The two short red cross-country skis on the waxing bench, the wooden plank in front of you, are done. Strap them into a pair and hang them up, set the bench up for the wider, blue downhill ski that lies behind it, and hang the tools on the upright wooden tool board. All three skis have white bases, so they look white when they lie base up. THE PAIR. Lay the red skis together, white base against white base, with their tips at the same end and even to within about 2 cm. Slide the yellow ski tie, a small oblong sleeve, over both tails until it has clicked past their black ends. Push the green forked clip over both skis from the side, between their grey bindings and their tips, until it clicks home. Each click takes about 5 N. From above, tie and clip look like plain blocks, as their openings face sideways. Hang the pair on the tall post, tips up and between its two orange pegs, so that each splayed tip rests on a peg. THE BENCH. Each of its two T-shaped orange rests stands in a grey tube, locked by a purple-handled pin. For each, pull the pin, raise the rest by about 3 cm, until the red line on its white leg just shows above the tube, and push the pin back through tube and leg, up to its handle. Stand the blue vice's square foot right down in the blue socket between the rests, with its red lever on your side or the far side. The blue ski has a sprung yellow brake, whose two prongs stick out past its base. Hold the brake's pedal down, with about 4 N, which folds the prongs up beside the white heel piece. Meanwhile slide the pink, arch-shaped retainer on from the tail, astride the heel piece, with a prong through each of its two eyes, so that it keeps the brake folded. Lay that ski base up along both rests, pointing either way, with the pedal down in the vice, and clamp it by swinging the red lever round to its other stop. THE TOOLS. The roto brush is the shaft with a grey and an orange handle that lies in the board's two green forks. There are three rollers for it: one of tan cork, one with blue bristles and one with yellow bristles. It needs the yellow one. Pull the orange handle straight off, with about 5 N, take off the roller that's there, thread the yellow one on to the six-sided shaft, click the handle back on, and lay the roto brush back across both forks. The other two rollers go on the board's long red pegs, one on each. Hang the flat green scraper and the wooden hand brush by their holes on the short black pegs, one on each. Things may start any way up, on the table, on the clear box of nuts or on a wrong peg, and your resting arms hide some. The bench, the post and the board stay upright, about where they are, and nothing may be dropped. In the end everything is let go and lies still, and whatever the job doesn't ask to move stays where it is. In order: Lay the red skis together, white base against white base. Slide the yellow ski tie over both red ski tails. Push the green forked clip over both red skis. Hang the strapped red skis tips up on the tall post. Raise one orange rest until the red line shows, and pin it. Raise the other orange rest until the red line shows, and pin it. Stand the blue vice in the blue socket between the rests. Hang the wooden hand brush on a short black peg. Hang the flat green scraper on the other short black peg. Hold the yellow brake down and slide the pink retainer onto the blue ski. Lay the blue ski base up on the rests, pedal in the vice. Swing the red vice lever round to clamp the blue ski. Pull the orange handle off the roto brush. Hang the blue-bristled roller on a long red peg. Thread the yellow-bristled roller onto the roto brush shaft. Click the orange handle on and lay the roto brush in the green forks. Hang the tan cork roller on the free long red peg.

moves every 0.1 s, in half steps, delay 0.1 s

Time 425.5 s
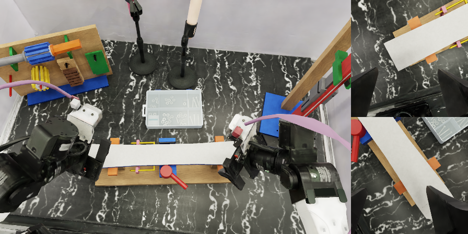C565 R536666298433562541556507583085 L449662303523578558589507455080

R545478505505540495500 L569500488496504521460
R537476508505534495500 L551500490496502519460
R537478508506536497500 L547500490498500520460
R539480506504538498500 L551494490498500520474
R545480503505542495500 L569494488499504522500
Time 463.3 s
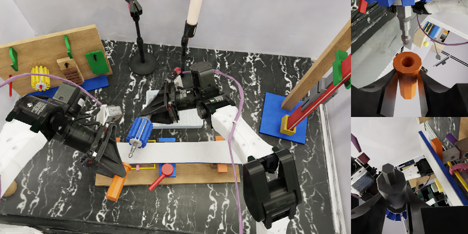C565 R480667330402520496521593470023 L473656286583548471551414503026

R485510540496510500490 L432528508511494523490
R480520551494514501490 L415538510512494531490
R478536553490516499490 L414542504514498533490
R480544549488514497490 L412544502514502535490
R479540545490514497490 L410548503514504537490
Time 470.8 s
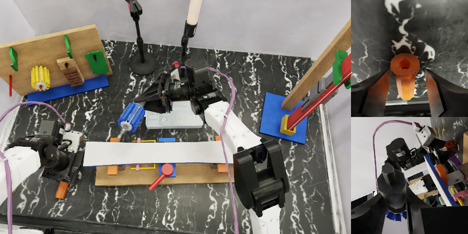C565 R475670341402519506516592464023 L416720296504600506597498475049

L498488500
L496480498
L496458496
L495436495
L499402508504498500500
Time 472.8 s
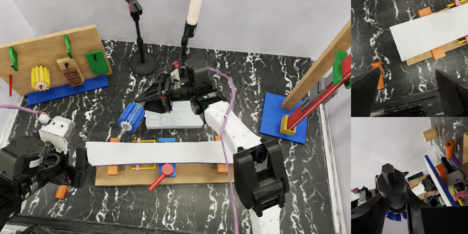C565 R475670341402519506516592464023 L441669299530570565593493465079

L578472551546484477500
L578468547546486479500
L580452547546488481500
L571438552546484481500
L568432550544484483500
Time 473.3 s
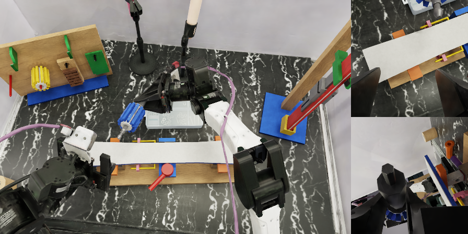C565 R475670341402519506516592464023 L456669301537553577592494460079

L545448541534484484500
L533458544527484487500
L525468545523486489500
L527466545521488489500
L529470539519492492500
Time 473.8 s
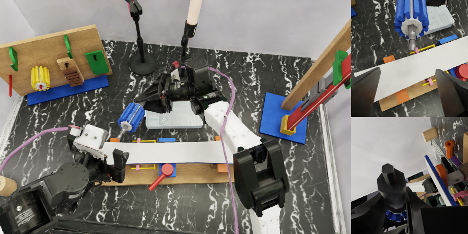C565 R475670341402519506516592464023 L464663307536538585593495463079

L526476533515494494500
L522480530513494494500
L518484530512494497500
L516488530510496497500
L514492531508496497500
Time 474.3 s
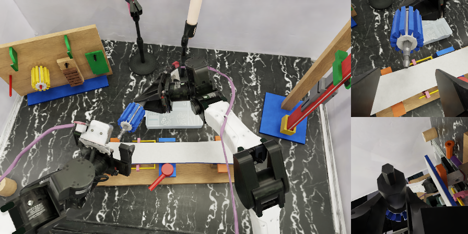C565 R475670341402519506516592464023 L468662310536533587593496463079

L512492531505496495500
L509492525505496495500
L509492521505496495500
L508488515505496495500
L508490515505496495500
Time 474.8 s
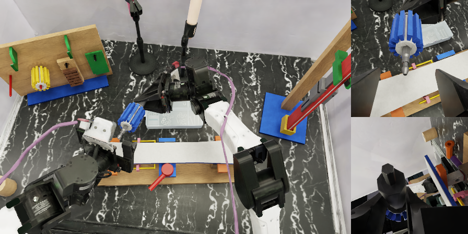C565 R475670341402519506516592464023 L469662312536533587593496463079

L506492515504496496500
L506492515504496496500
L506492513
L501492510
L501490506
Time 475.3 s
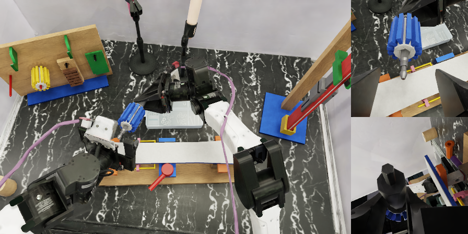C565 R475670341402519506516592464023 L470662314536532588593496464079

L498490504
L498494502
L498494500
L498496500
L498496500
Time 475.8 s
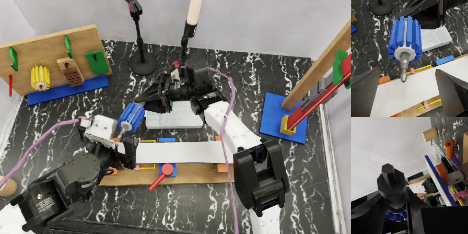C565 R475670341402519506516592464023 L470661314535531588593495465079

L500496500
hold
hold
L500496500
hold
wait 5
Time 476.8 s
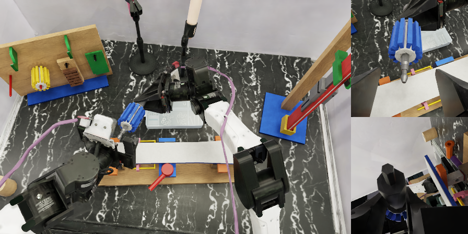C565 R475670341402519506516592464023 L469661315535530589594495465079

hold
L501504508
L504508518
L510512533502502500500
L517514540
L520508534504508498500
L524504529505508495500
L525500525505508495500
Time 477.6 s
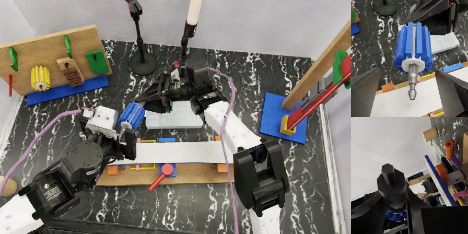C565 R475670341402519506516592464023 L469664321532532589594496467079

L525500525505508495500
L521502524504506498500
L520498520504506498500
L520494520506506497500
L520492520505506495500
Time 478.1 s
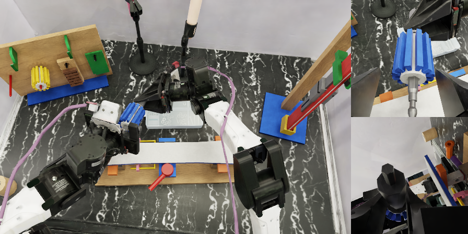C565 R475670341402519506516592464023 L471666325533532589594495467079

L518494520505506495500
L516494514506506497500
L515492508506506497500
L513490505506504497500
L512490503504504498500
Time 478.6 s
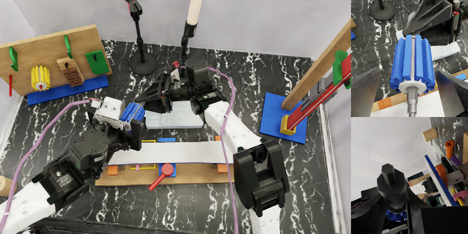C565 R475670341402519506516592464023 L472666327534531589594495466079

L510492503
L512492501504504498500
L510494501
L508498499
L504500500
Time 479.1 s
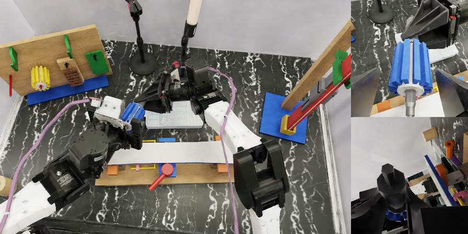C565 R475670341402519506516592464023 L472665328534529589594495466079

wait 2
L500506498
L498506498
L498506498
L498506498
L498506498
L498504498
L500504498
L498506498
L498504500
L500504498
L500504498
L500506498
L498504500
L498504500
L498504498498500502460
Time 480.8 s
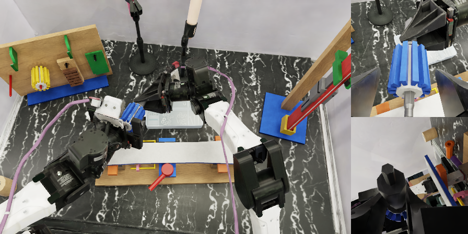C565 R475670341402519506516592464023 L473664328535528589593494465079

L500504498498500500460
L500504500498500500460
L496504500498500502460
L496504500498500502460
L498504500498500502460
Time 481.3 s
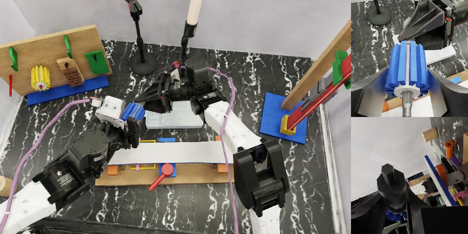C565 R475670341402520506516592464023 L473664328536528589593494464054

L500504498
hold
hold
L498504500
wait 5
R502502504500502500490 L498502496
R503504506500504500490 L497500492
R508508515500508498490 L494498485
R509510523502512496490 L491494479
R507506521502510498490 L484486468
R507504521502510498490 L479484456
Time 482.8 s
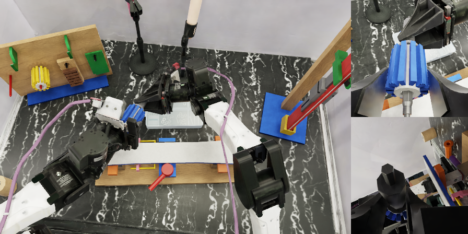C565 R475671341402520506517591463023 L473665327537530588593495463054

R506504519502510498490 L478482450
R506504519504510498490 L476482448
R511506527504512498490 L474482447
R516508534505516495490 L475480443
R523510544505520495490 L475480441501500494490
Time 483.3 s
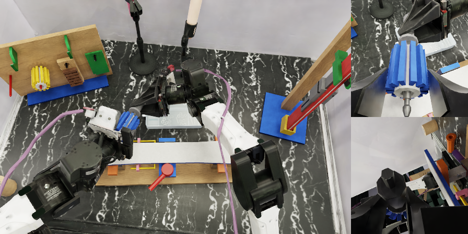C565 R473670337402518499517591463023 L470662319535531588593497464054

R529514555505524493490 L475480441
R529518559505526493490 L475482441
R530522563505528491490 L475484439
R532522567505530491490 L473486439
R527522561505528491490 L476488446
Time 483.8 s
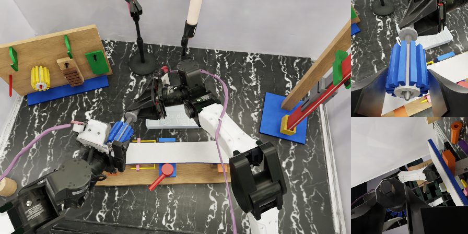C565 R471667333401516493517592464023 L466659310536530588593497463054

R525520557503526492490 L481492462499496494490
R522520554501526492490 L484494470499496494490
R520520552501524492490 L487494475499496494490
R518518548501522492490 L489492475499496494490
R518518546499522494490 L491492475499498494490
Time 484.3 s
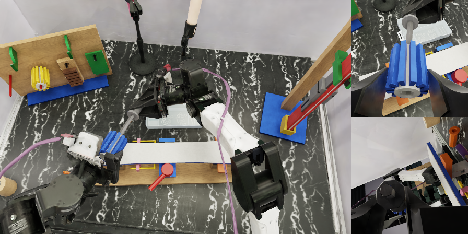C565 R472668335401516496517593466023 L463657304536530589593497463054

R515516543499520494490 L493490479499498494490
R513516541497520494490 L494488481501498492490
R505514530497514494490 L498486480501500490490
R501512522496510496490 L500486484501500490490
R497510512498506498490 L505484489501500488490
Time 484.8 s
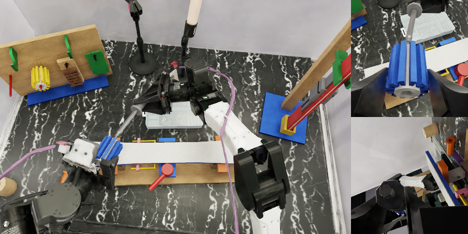C565 R475669340402519504516592465022 L461658300534531589593500464054

R495508505 L506480497503498488490
R494506499 L506476499504498485490
R496506498 L508472501504498483490
R498508498 L508470501504498483490
R500508498 L508472501504498483490
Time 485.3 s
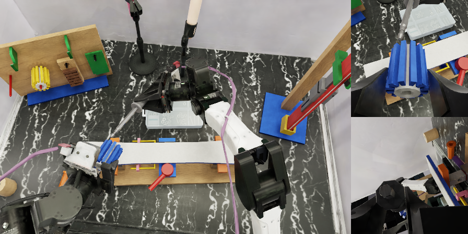C565 R475669341402519507516592464022 L461659299534533588593500463054

R500506498 L506472503506498485490
R500506498 L504474504507498487490
R500504498 L502478504505498491490
L502488504
L502496502
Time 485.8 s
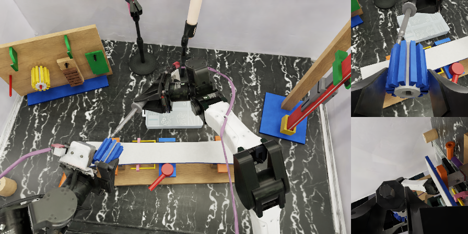C565 R475670342402520507516592463022 L461656299536529589593495464054

R500496496
R500496496
R500496498
hold
hold
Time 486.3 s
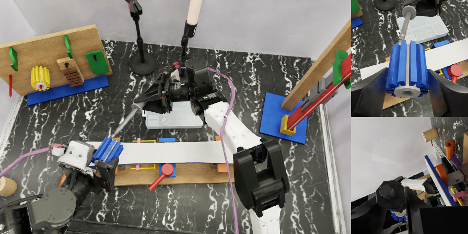C565 R475670341402519506516592464022 L462655299536528589593494464054

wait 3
L481498492502500500490
L460494487502502500490
L433502482504502502490
L411516480506502503490
L418534483505502509490
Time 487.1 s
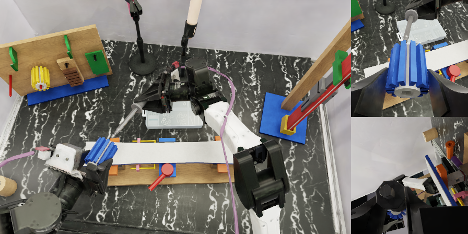C565 R475670341402519506516592464022 L457651298538523590593490464054

L425570499501498522490
L439590509497498529490
L442606519496498533490
L443600527497496529490
L450586534499496524490
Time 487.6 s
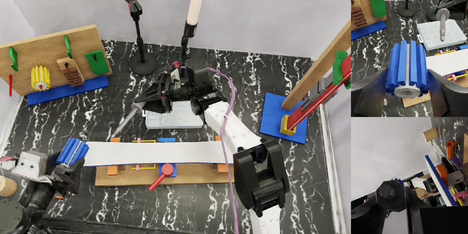C565 R475670341402519506516592464022 L439656299528519594596495473054

L459580543501496522490
L484558532500504516490
L482546534503504512490
L474536539507500511490
L456544552507492511490
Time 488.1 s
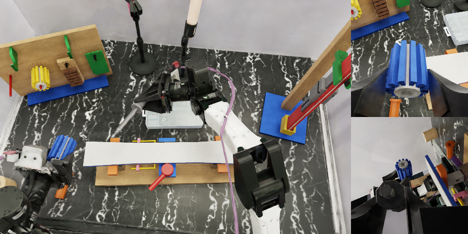C565 R475670341402519506516592464022 L428667306516522596598505482054

L468542540505496509490
L470534540505498509490
L463528543507498509490
L446528551509492511490
L456528539505494509490
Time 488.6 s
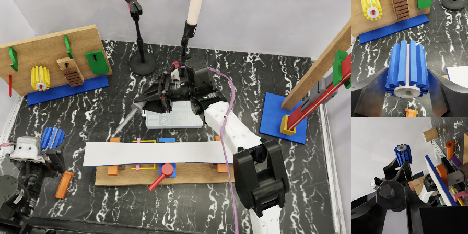C565 R475670341402519506516592464022 L417672314503520598599510495054

L462524539507496511490
L459514543509496511490
L439514549512490513490
L448518538507492509490
L452518538509496511490
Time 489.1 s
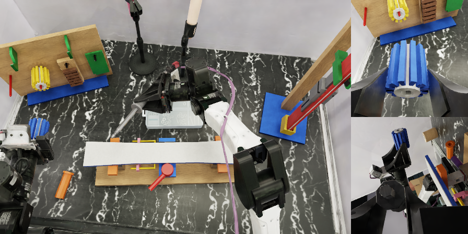C565 R475670341402519506516592464022 L404675322490520598599516507054

L450512538512496513490
L439510545516492514490
L452506534513494511490
L451516530511496511490
L446516524514496513490
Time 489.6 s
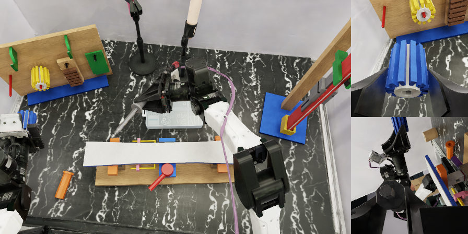C565 R475670341402519506516592464022 L393680330481519596597520515054

L435510528516492514490
L452516520512494513490
L466510518511498511490
L474498519513502511490
L472500519511500511490
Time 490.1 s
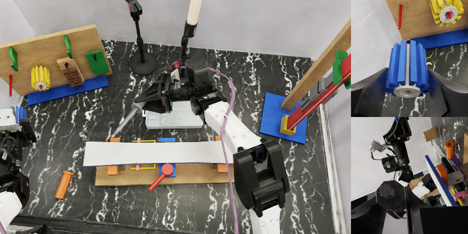C565 R475670341402519506516592464022 L382684336474515595595524522054

L476502517509500509490
L482492516511502509490
L485480512513502509490
L489476513511504507490
L492474517511504507490
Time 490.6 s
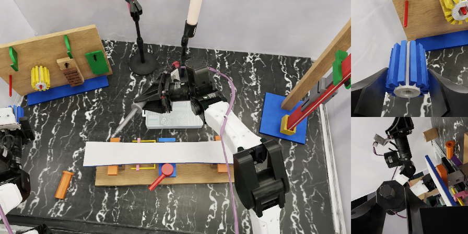C565 R475670341402519506516592464022 L378688338471514595594525525054

L492476521509504505490
L492484521507504505490
L496488517506504503490
L497486510507504505490
L499486506507504505490
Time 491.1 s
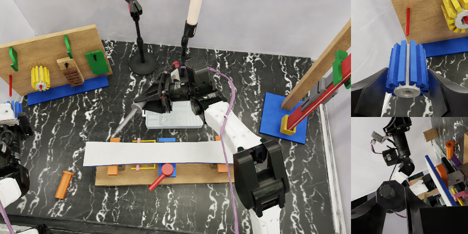C565 R475670341402519506516592464022 L377687341471513595593526525054

L498484504507504505490
L500484502506504503490
L500486502504504504490
L500486502504504504490
L500486502504504504490
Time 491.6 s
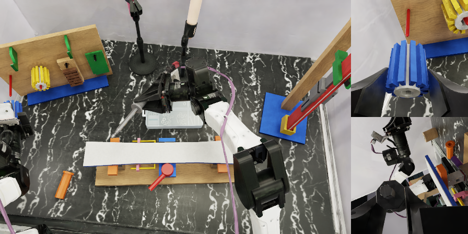C565 R475670341402519506516592464022 L377687342471512595593526525054

L500488500
L500490500
L500494500
hold
hold
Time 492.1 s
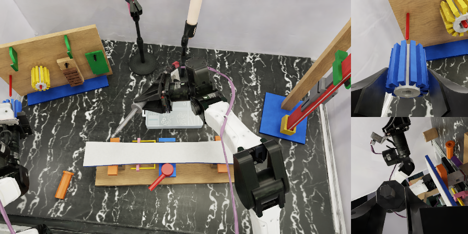C565 R475670341402519506516592464022 L377686342473510596593527524054

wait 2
L497494506
L495492513500498498490
L495492513
L496500515
L497514512491498495490
L497520510489498493490
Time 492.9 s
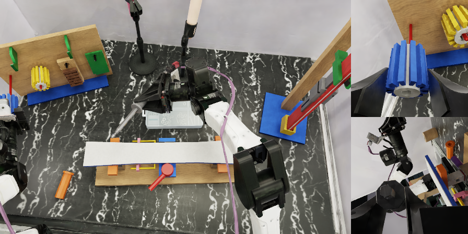C565 R475670341402519506516592464022 L376681345473506596593527525054

L495526513489496493490
L495536513487496493490
L497540510487496493490
L497538506487498493490
L500534502489498493490
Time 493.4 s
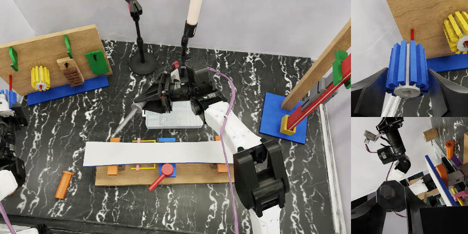C565 R475670341402519506516592464022 L375680347473506596593527525054

L500530500491498495490
L500530500491498495490
L500530500491498495490
L500528500491498495490
L502520498493498495490
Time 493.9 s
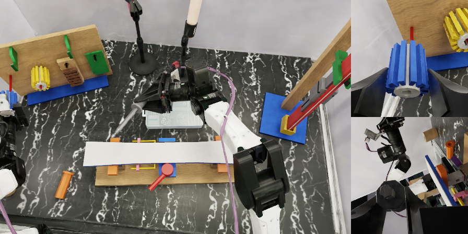C565 R475670341402519506516592464022 L375682347472508596593527525054

L502516498496498496490
L504506500
L504500502
L504498502
hold
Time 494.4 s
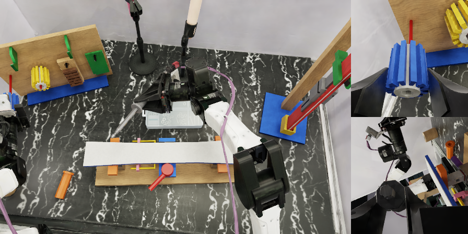C565 R475670341402519506516592464022 L375684347471511595593526525054

hold
hold
L504498500
L506500501500502500490
L506500499
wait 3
L498500504
L497502510
L497502512
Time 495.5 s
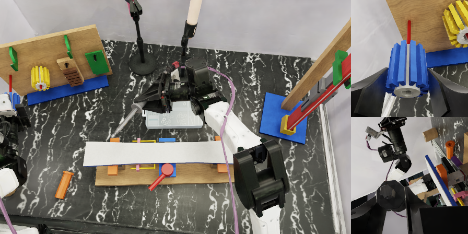C565 R475670341402519506516592464022 L376684347472511595593526525054

L496500517
L494494521
L493494523
L494496519
L496496517
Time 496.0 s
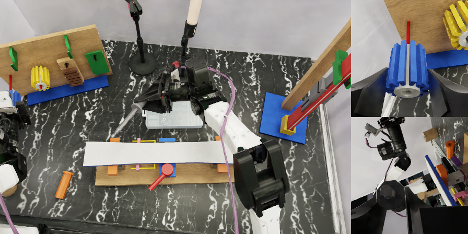C565 R475670341402519506516592464022 L375685350472512595594526524054

L496496517
L494496521
L494496519
L494496519
L496496519
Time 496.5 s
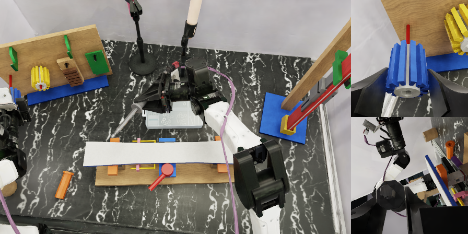C565 R475670341402519506516592464022 L374686353472512595594526524054

L494496521
L496496517
L494496517
L494496519
L492496521
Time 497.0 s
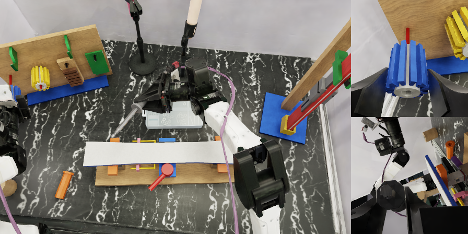C565 R475670341402519506516592464022 L373686355472512595594526524054

L494496519
L496494517
L494494519
L494496521
L494496519
